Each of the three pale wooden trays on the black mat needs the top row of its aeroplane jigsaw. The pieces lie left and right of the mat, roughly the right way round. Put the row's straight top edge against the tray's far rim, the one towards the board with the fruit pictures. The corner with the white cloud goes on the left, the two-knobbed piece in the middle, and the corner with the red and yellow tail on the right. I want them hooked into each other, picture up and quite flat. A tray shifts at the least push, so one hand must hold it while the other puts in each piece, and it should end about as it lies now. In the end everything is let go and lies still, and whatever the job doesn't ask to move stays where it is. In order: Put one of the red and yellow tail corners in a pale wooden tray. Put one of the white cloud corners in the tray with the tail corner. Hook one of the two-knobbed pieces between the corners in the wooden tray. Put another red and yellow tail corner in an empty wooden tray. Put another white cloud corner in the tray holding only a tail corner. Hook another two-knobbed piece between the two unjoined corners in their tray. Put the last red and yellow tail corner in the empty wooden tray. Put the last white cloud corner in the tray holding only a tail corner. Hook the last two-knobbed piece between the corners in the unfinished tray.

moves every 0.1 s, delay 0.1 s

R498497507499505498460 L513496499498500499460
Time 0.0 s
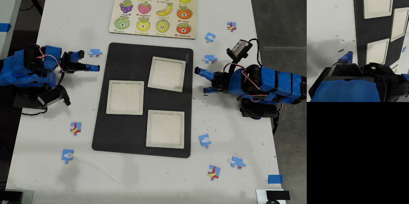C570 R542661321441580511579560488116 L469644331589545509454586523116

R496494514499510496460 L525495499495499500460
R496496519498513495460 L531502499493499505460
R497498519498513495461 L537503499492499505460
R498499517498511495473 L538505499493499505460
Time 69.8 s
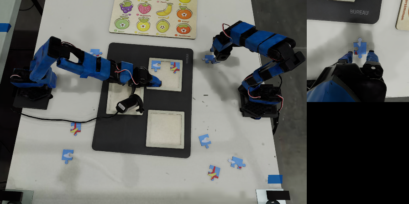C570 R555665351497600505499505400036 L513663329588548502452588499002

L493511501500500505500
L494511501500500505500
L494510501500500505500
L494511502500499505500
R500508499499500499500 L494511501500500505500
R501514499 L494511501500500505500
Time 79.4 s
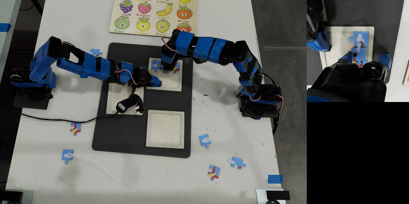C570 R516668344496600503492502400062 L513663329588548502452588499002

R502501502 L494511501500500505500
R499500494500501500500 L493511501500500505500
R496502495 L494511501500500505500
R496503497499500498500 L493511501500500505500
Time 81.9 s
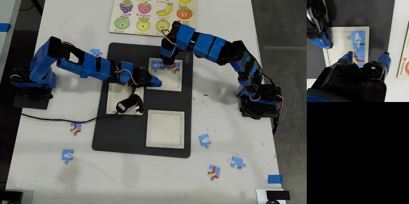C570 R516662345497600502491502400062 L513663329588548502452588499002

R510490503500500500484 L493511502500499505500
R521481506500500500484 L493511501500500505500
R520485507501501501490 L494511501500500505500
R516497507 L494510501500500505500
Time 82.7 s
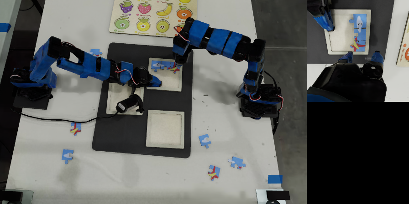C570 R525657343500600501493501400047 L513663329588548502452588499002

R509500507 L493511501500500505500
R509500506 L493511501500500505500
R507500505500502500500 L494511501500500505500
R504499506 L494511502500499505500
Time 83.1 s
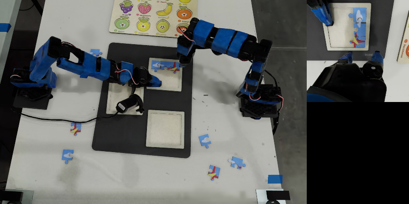C570 R528658343500600501493501400047 L513663329588548502452588499002

R502499507 L494511501500500505500
R502500506 L494511501500500505500
R502500506 L493511502500499505500
R502499506 L494511501500500505500
R502499504 L493511501500500505500
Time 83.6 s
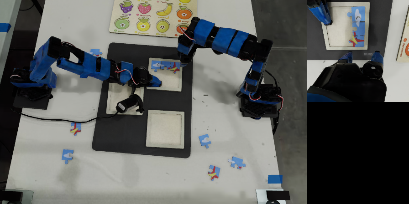C570 R529658344500600501491501400047 L513663329588548502452588499002

R501500502 L493511501500500505500
L494511501500500505500
L494511501500500505500
L494511502500499505500
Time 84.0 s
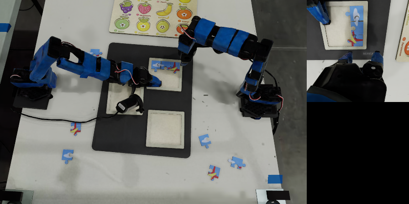C570 R529658345500600501491501400047 L513663329588548502452588499002

R500500500500482500500 L499496502500499500500
R500500500500464500500 L504481501500500495500
R500500500500471500500 L505479501500499494500
R497497493500483500500 L508473502500499491500
R493494485500486501500 L510465502500499488500
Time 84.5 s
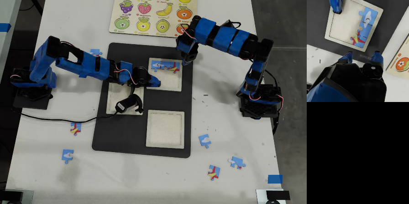C570 R529657345500600501529501404047 L512663329587549502451587499002

R490494479501483501500 L512457502500499485500
R488496473500480500500 L516448502500500481500
R489497472500479500500 L516450491500503484500
R490497471500478500500 L515456480500506488500
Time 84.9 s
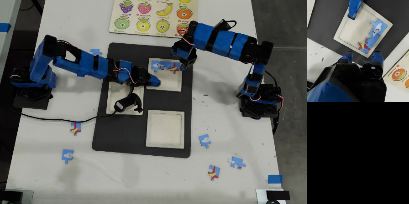C570 R525656337499600501552502415047 L512660327587550501450587500002

R493498473500480500500 L514462470500509488500
R493497476500483500500 L513464466499510488500
R495498480500486500500 L512467471499508489500
R496499479500485500500 L511468471498508489500
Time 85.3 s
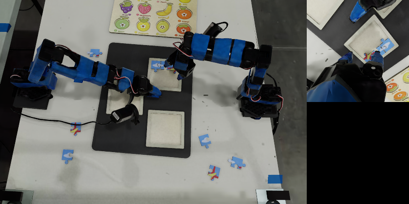C570 R523655330498600501568502427047 L513658316586550490450586506002

R496499477500483500500 L510468467498509489500
R497499479500486500500 L509470470498508490500
R498500479500486500500 L508470470497508489500
R499499476500483499500 L506471467497509489500
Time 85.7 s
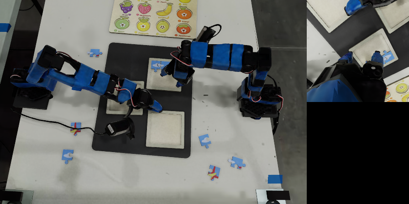C570 R521655324498600501580502440047 L513657304583551479451586513002

R499499478500485500500 L505472469497508490500
R500499479500486500500 L504474469496508490500
R500499477500484500500 L503477466496509490500
R500499479500486500500 L503477470496507491500
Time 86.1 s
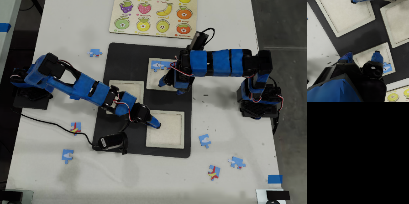C570 R521655317498600501590502456047 L511659291580552469452585520002

R502499477500484500500 L505480477495505490500
R503499472500480500500 L506485479494505489500
R504498469500479500500 L506489487495503491500
R505499470500479500500 L506487495496500493500
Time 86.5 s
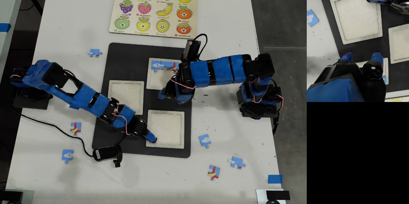C570 R521655308498600501597502478047 L509663283576553463453585524002

R506499471500478500500 L506488499497499494500
R507499471500478500500 L505492499498500495500
R508499471500479501500 L504497500499500497500
R508499470500479502500 L502502501499499499500
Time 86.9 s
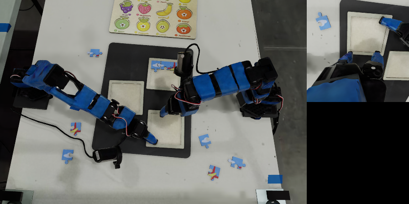C570 R523654298497600500600503505047 L510663282577551462455586523002

R511502472500479500500 L500508502500499501500
R515505473501479498500 L498512503501499502500
R515504474501479498500 L498510503
R515503474501478499500 L498509503
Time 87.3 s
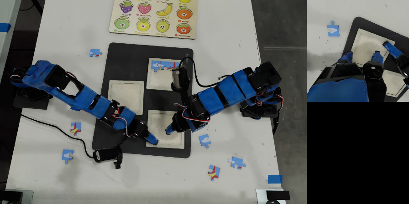C570 R527655288497600500593502536047 L510663282578550461456587523002

R515502475500479500500 L498509503
R517503475500479500500 L498509502
R518503475500479500500 L499509503
R519503476500479500500 L499508503
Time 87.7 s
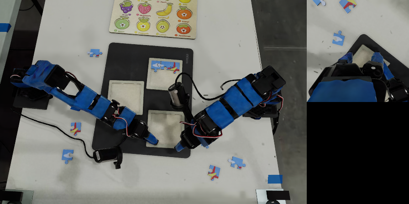C570 R532655280497600499582503557047 L510663282578550461456587523002

R519503478500479500500 L498509503
R521505479501479500500 L498509503
R522506479500479500500 L498508503
R523506480501479500500 L498509503
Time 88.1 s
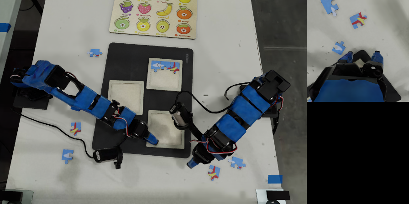C570 R538656272497600498563503577047 L510663282578550461456587523002

R524507482501479500500 L499508503
R522508484501481500500 L498509503
R517506489501487500500 L498509503
R514508492501490500500 L499508503
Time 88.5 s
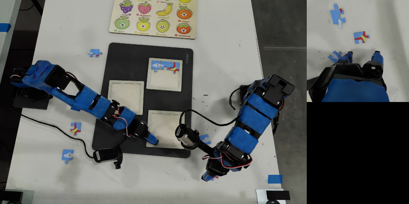C570 R545658266497600498543503590047 L510663282578550461456587523002

R513510493501490500500 L498508503
R512510494501491499500 L498509503
R510508495501493500500 L498509503
R509505496501495500500 L498509503
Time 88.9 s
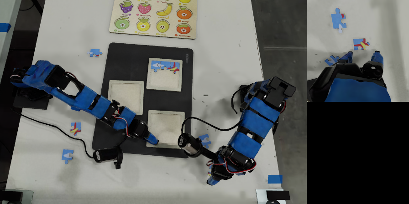C570 R548661264497600498534503594047 L510663282578550461456587523002

R507506497501496500500 L498508503
R506508497 L498509503
R506509498 L498509503
R506509498 L498509503
